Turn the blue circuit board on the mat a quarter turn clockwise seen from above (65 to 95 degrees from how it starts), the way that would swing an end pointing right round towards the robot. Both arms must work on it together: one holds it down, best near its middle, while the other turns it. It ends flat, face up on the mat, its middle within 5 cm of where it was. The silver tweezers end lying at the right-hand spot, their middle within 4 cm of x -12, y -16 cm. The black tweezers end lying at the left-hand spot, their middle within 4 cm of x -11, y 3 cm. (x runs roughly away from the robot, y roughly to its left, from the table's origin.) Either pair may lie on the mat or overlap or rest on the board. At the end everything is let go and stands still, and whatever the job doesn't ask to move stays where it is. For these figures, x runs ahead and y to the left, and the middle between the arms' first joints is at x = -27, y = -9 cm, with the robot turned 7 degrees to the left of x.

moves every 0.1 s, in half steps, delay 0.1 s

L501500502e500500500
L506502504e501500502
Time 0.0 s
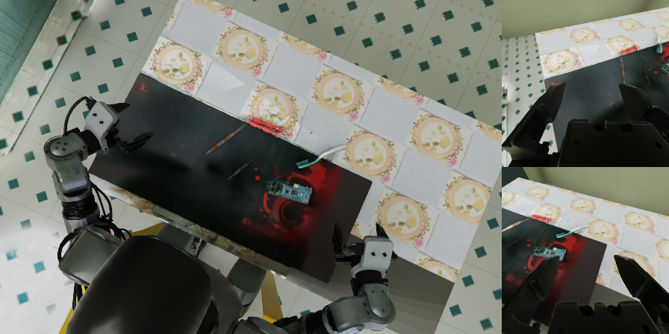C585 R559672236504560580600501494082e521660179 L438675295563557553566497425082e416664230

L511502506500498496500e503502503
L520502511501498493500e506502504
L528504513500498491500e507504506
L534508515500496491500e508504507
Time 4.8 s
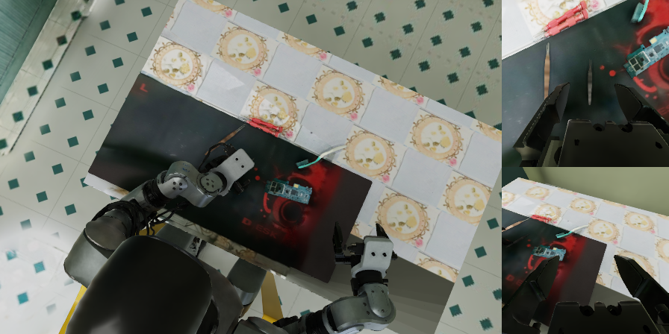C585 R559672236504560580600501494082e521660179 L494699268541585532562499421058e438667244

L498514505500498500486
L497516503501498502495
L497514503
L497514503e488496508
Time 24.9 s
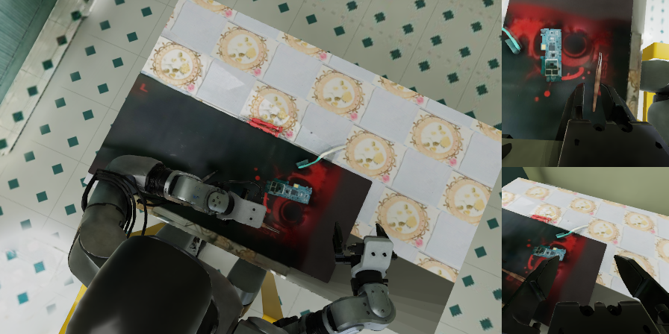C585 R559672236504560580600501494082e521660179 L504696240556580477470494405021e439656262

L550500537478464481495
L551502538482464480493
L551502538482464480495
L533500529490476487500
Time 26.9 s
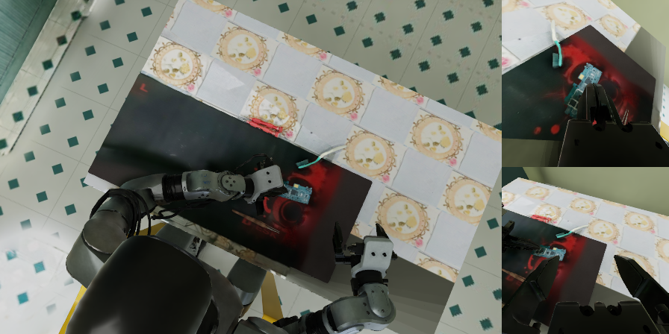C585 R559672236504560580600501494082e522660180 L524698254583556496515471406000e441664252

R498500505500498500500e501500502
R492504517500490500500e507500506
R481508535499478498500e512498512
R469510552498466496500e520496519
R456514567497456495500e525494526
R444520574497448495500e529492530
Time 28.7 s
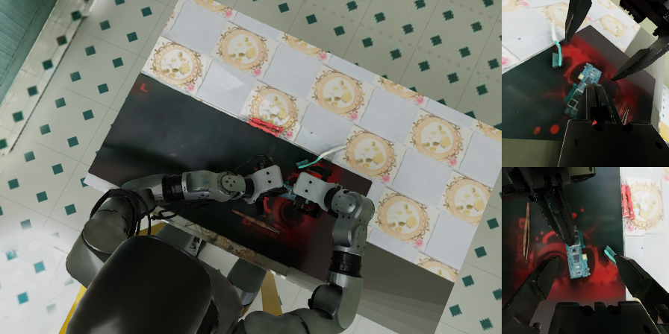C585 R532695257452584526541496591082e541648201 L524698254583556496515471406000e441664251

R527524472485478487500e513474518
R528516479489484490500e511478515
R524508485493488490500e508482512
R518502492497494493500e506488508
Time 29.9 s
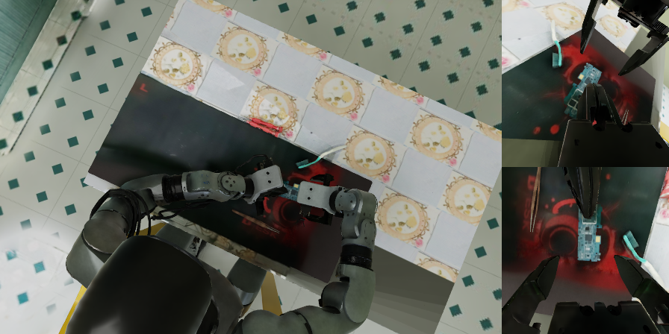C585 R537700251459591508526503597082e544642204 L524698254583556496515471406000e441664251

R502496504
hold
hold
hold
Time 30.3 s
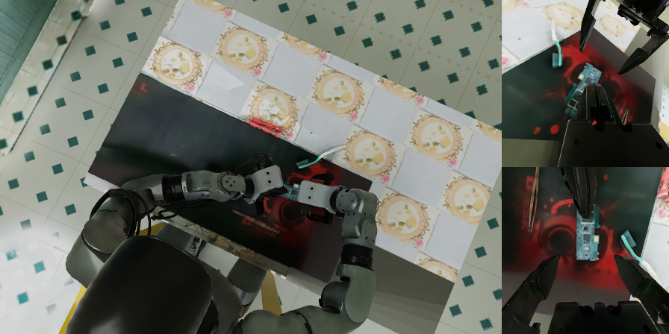C585 R538699251459591509526502596082e544642204 L524698254583556496515471406000e441664251

hold
R500506500500500500482
R500512500500500500482
R499514498500500500490
R499516498 L501504502
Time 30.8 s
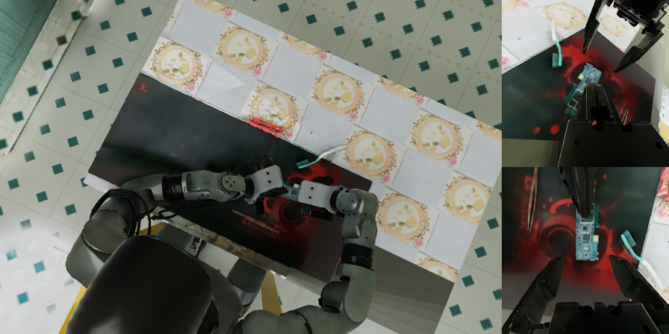C585 R538700251459591510527501596066e543642204 L524698254583556496515471406000e441664251

R498518496 L503510501
R497518495 L503514501
R498516496 L503518501
R498518496 L503518501
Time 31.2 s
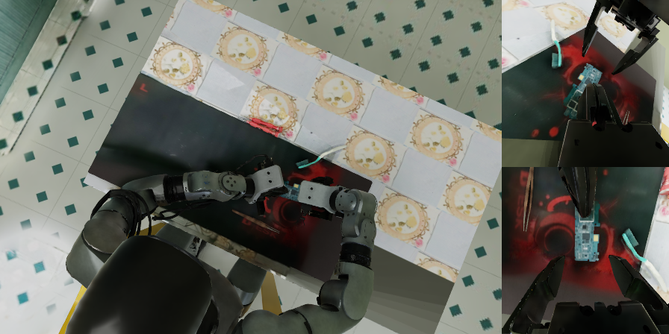C585 R538702251459591511527501596065e543643205 L524698254583555496515470406000e442664251

R498518496 L503516501
R498518496 L503516501
R498518496498496501500 L504518500
R498516496e497498512 L503516501
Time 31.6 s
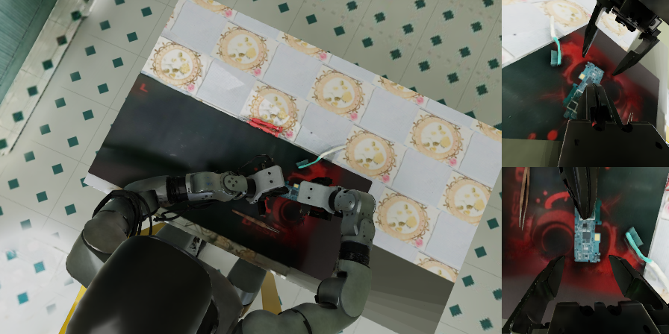C585 R538704251459590511527501596065e542644206 L525701254583555496515470406000e443665250

R498516496 L501516502
R497518493 L499516503
R497518495 L500518500
R497514497 L500520500
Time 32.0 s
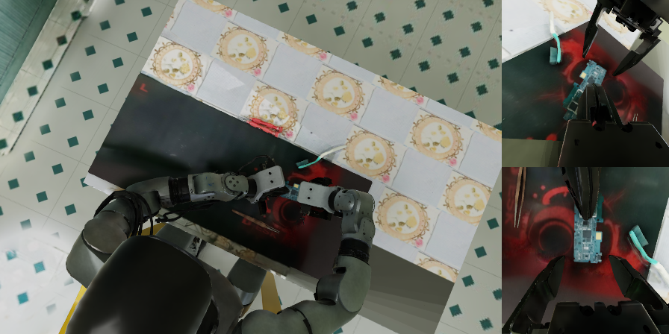C585 R538706251458590510526501597065e542644208 L525703254583555496515470406000e444665250

R497510497 L498520501
R498510496 L498520501
R498508496 L497516499
R497506495 L497512499
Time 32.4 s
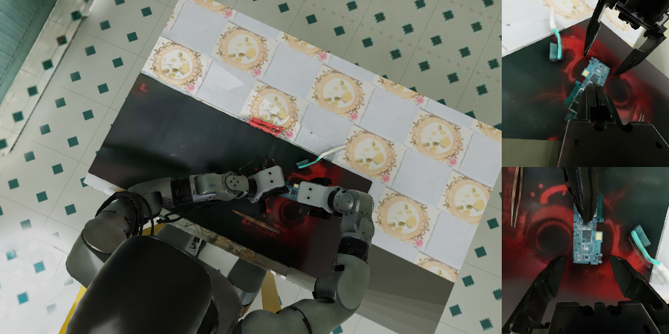C585 R538708251458590510526501596065e541644208 L526706254583555496515470406000e444665249

R497504495 L497510499
R497504497 L499510498
R500506496 L499510498
R500504496 L497512499
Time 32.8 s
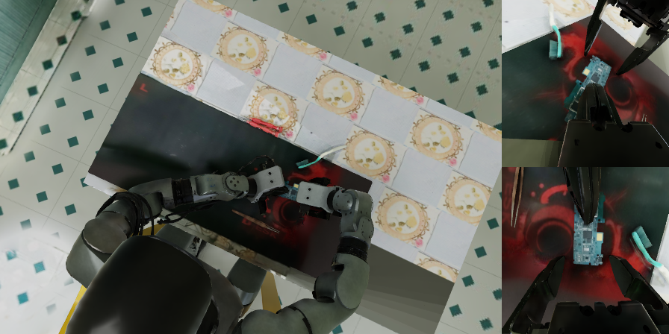C585 R538708251458590510525501597065e541644209 L526707254583555496515470406000e444665249

L497510499
R500500500 L500500500500500500500
hold
hold
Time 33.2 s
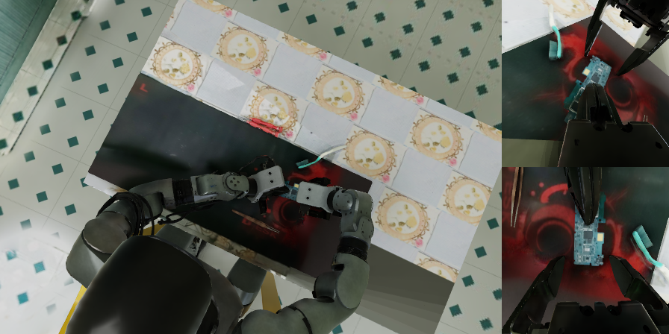C585 R538708251458590510525501597065e541644209 L526707254584554496515470406000e445665249

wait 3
L500504500
L500506500
L500508500
L500508500
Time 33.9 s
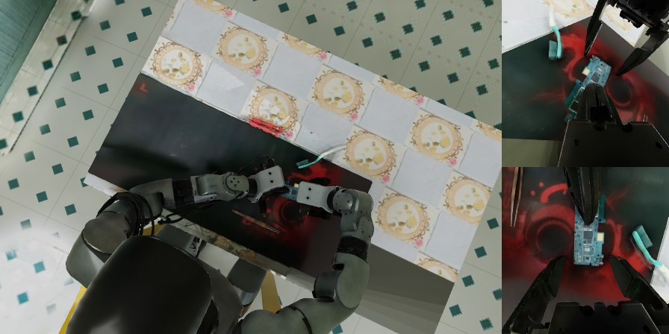C585 R538708251458590509525501597065e541644209 L526707254584554496515470406000e445665249

L498512501
L497512499
L497514499
L500500500500500500500
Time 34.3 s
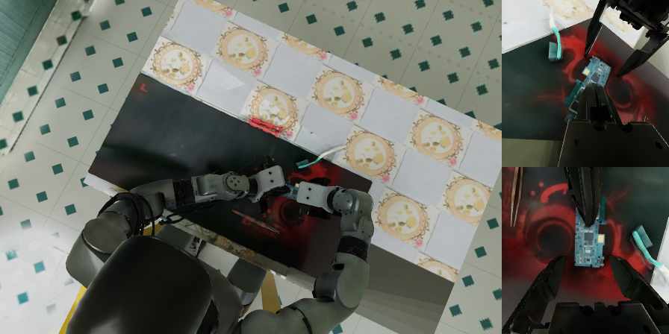C585 R538708251458590509525501597065e541644209 L527707255585553496515469406000e445665249

L500500500
hold
hold
R500502500500502500474 L498504501
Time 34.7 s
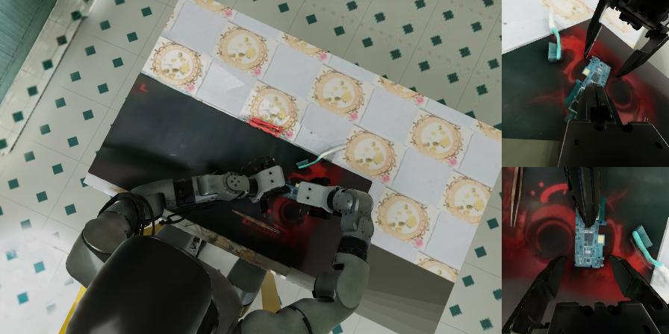C585 R538708251458590509525501597065e541644209 L527707255585553496514469406000e445665248

R500504500500502500474 L498506501
R499504498500500500485 L498506501
R497504497500500500494 L498506501
R496504495501508502494 L498504501
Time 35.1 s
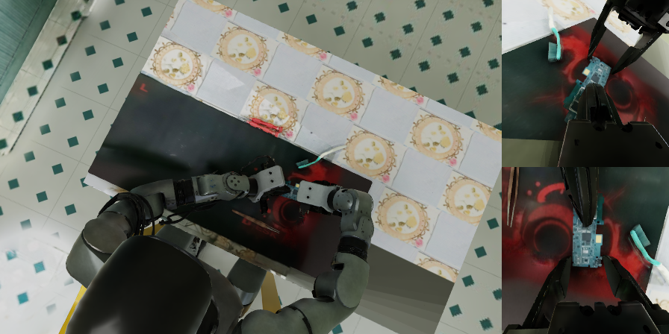C585 R538708252459591511526500596046e541644208 L527707255585552496514469406000e445665248

R496502491501514502494 L500504500
R492502484500524504504 L500504500
R491504480501532506500 L498504501
R487502482502536508500 L498504501
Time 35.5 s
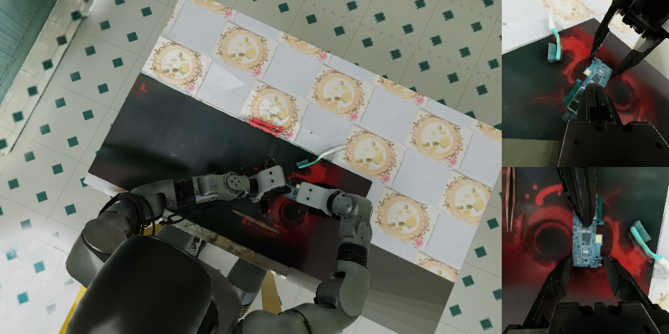C585 R538708251460590516536499593046e542645204 L527707254585552496514469406000e446665248

R487502482502538508500 L498504501
R485502481502538510500 L498504501
R482502480502538510500 L497504499
R480502481502538510500 L497504499
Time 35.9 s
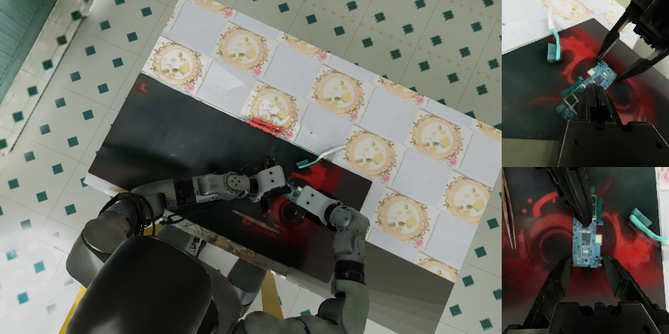C585 R537708248462588527557499583046e543645195 L527707254585552495514469406000e446665248

R478502481502536508500
R478502481503536507500
R478502481503538507500
R476502482504538509500
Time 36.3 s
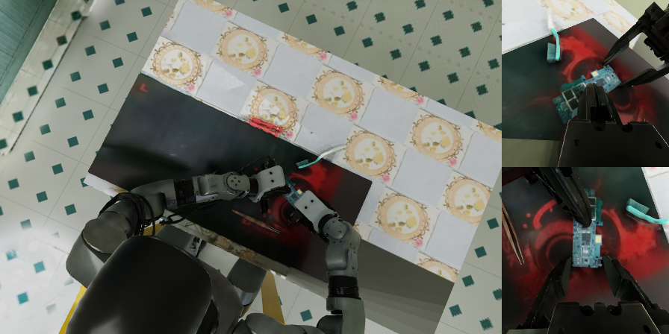C585 R535708245467586538574498567046e541646188 L527707254585552495514469406000e446665248

R476504482503538507500
R475504485503538507500
R474502486503538507500
R473504484503536507500
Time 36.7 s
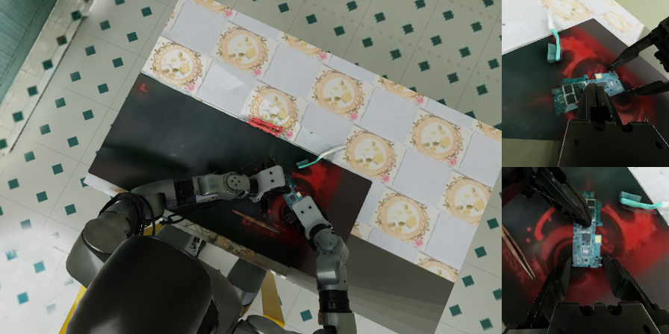C585 R533708244475584549588498548046e538647181 L527707255585552495514469406000e446665248

R473504484503536507500
R472504487505536506500
R472504487505538506500
R472502487504536505500
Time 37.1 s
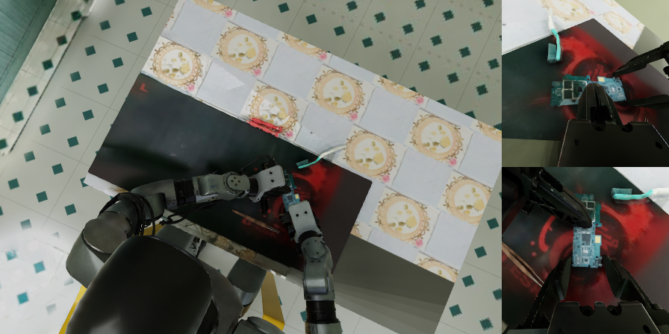C585 R530708243486581557596498527046e533650176 L527707255585552495514469406000e446665248

R472502487503534505500
R480502489500522504500
R481502491502520504500
R479504488502524504500
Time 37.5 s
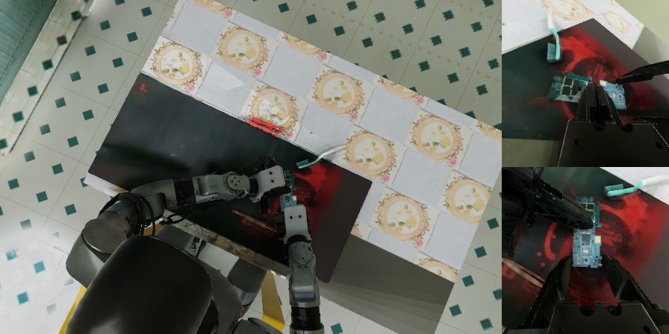C585 R527708242496579561600498508046e526654173 L527707254585552495514469406000e446665248

R480502489503524503500
R481502491501518502500
R482502490501516502500
R485502491499510503500
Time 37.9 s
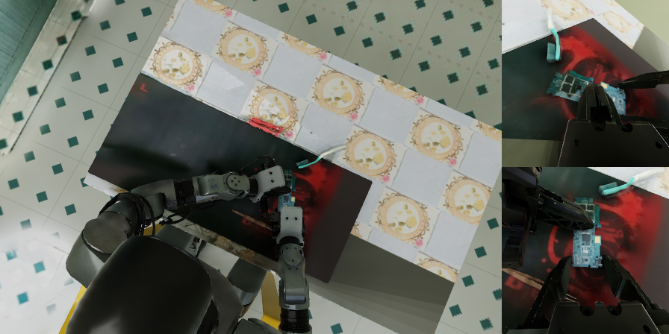C585 R525708242505577563600499494046e521656171 L527707254585552495514469406000e446665248

R488502492
R490502492
R489504490
R489504490
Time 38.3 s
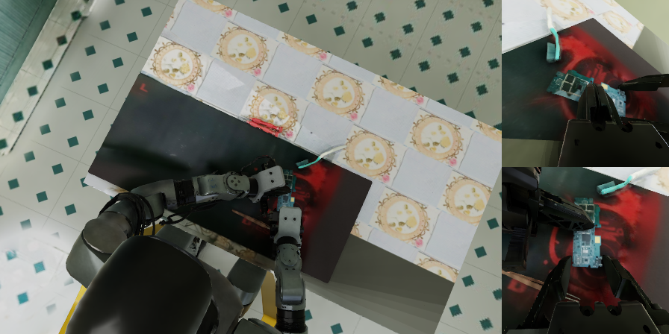C585 R524708242507577564600499491046e519657171 L527707254585552495513469406000e446665248

R490502492
R490502493
R491502495
R494502496
R495502498
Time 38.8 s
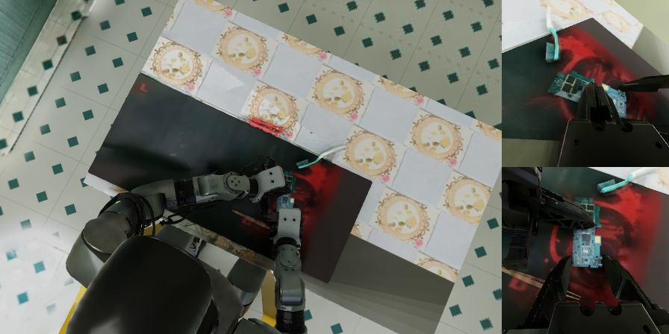C585 R524708241507577563600499490046e519657171 L527707254585552495513468406000e446665248

R497500499
R497500499
R497500499500500500516 L501490502
R497500499500500500516 L501482502
R502480499500502500510 L496458500
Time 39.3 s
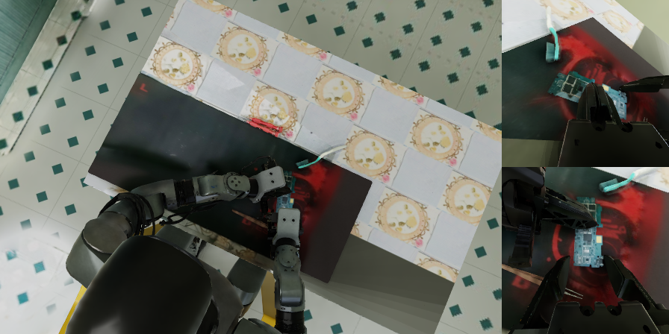C585 R523708241505577563600500491055e519657171 L527707254585553495514469406000e445665249

R508462498 L491436500
R507434492 L466418498498500492500
R510414489506500495500 L446410492499502487500
R508432490505500496500 L455426492499502487500
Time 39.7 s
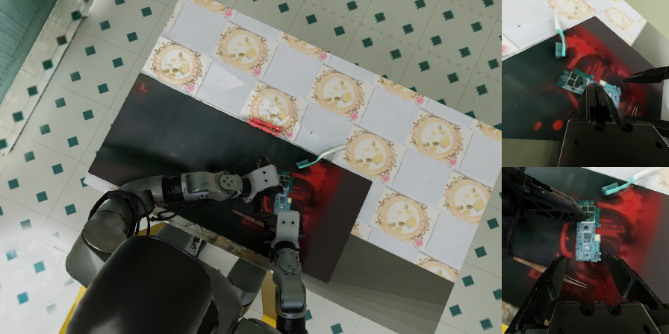C585 R521702239503579561600502492060e519656169 L519702255582558497517471406000e439665250

R509454496505500496500 L485438491498502486500
R511472499505502496500 L500454496499502487500
R509478500505502496500 L498466501499500489500
R509480500505502496500 L498468501499500489500
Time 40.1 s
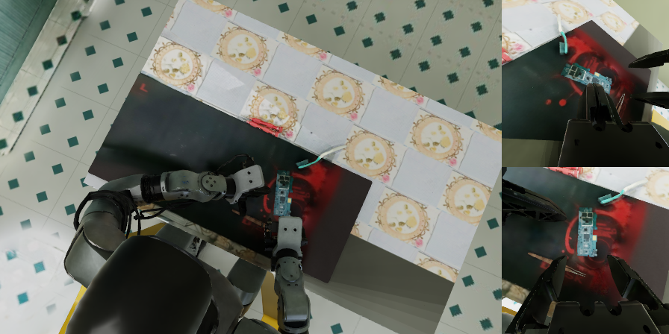C585 R521695236503579561600502492060e520654167 L513696254582556496516470406000e431663251

R509480500505502496500e512488492 L498468501499500489500
R511480499505502496500e514486491 L499466503499500489500
R508484503 L504470500498500490500
R508486507505502497500 L507474501498500492500
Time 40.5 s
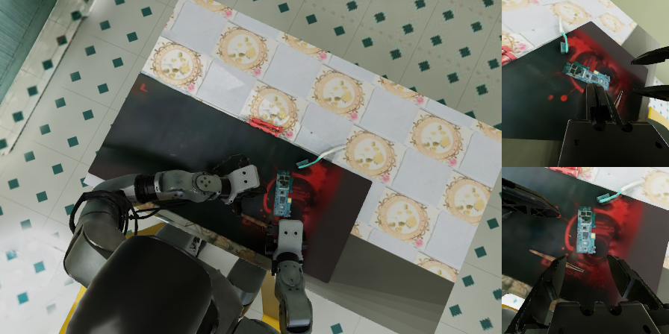C585 R522694235504579561600501492060e521652166 L511694254583556496515470406000e428663251

R509488509505502497500 L510476502500500491500
R508490507505502497500 L510478502500500491500
R510492507505502496500 L512478503500500491500
R509492509505502496500 L512478503500500491500
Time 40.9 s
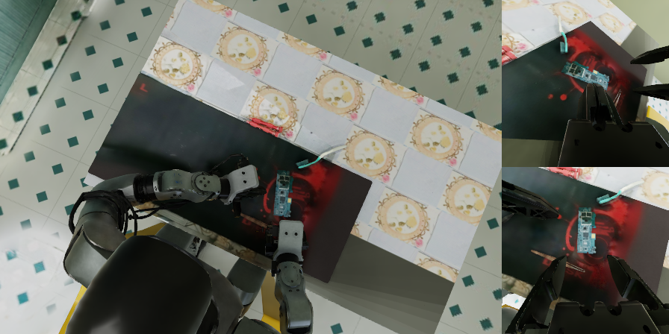C585 R522693235503579561600502492060e521652165 L510694253583556495515470406000e428662251

R508492507 L510480502500500491500
R506496504 L507486501499500494500
L504492500
hold
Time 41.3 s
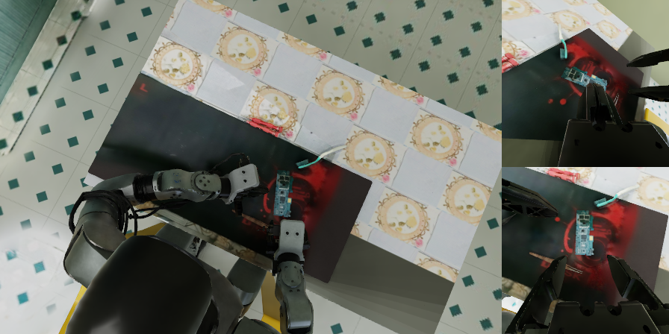C585 R523692235505578562600501491060e521652165 L512691254585553496514469406000e428662251

hold
hold
hold
hold
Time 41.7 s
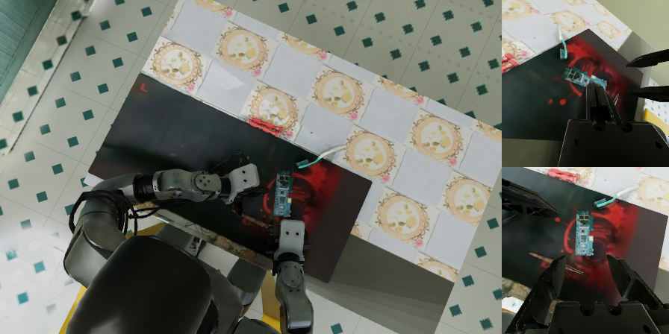C585 R523692235505578563600501491060e521652165 L512691254585553495514469406000e428662251

hold
hold
hold
hold
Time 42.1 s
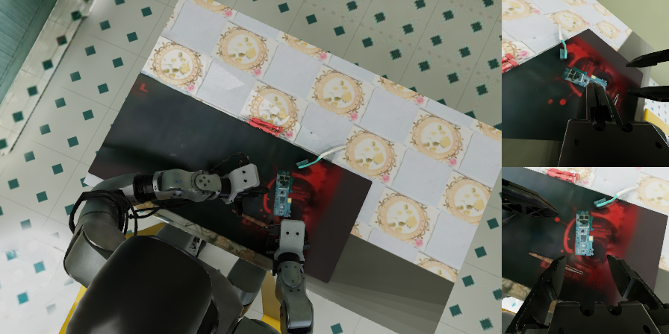C585 R523692235505578563600501491060e521652165 L512691254585553495514469406000e428662251

hold
hold
hold
hold
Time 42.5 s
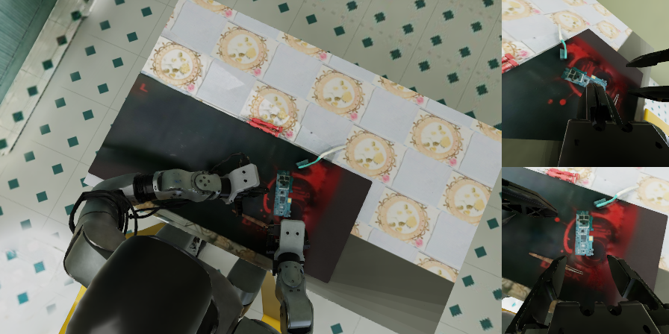C585 R523692235505578563600501491060e521652165 L512691254585553495514469406000e428662251

done
